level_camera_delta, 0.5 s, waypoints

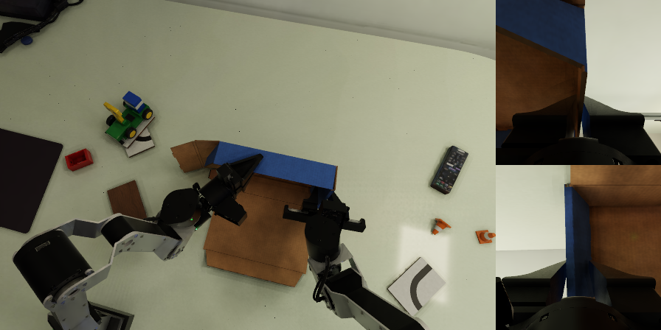R 161 684 197, 14 43 89, -98 -3 17, 25. L 16 611 242, 75 -2 66, -3 -100 0, 3. Camera 771, -1 94 35, 100 1 0

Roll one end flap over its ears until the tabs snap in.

R508502502499508495475 L501515495494502504497
